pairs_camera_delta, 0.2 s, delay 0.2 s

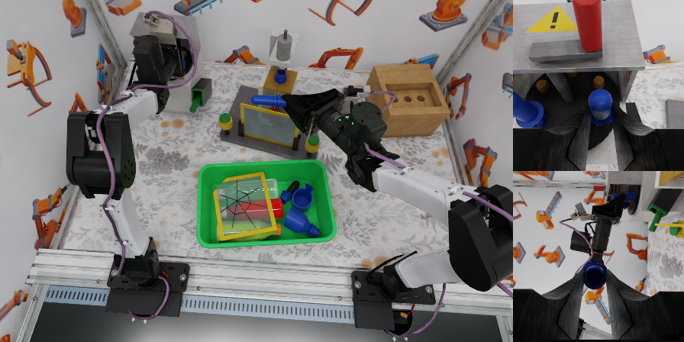R 75 -163 729, -62 -70 36, -2 47 88, 24. L -231 -336 911, 11 -77 63, 99 11 -4, 22. Camera 850, 1 -47 -88

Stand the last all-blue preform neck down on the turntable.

R: grip=-12 | L: position x=+0 y=+1 z=-1 rotation rx=-0.1 ry=+0.1 rz=-0.1 grip=+19
